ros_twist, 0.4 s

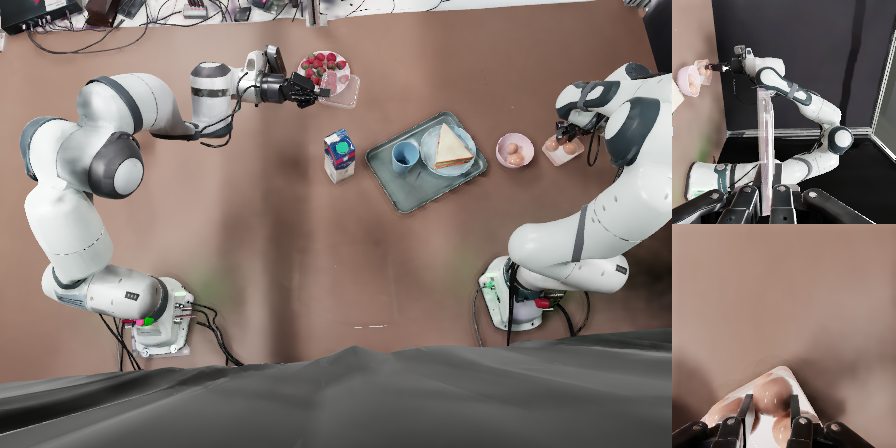R 436 -766 54, 0 0 -100, -3 -100 0, 32. L 470 -2 333, -24 -96 10, 3 9 100, 9. Camera -143 3 1304, 26 -1 -97, -6 -100 -1

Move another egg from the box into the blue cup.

right_twist: {linear: {x: -0.003, y: 0.018, z: 0.159}, angular: {x: 0.00, y: 0.00, z: 0.00}}
right_gripper: {position: 0.000}
left_twist: {linear: {x: 0.000, y: 0.000, z: 0.000}, angular: {x: 0.00, y: 0.00, z: 0.00}}
left_gripper: {position: 0.000}
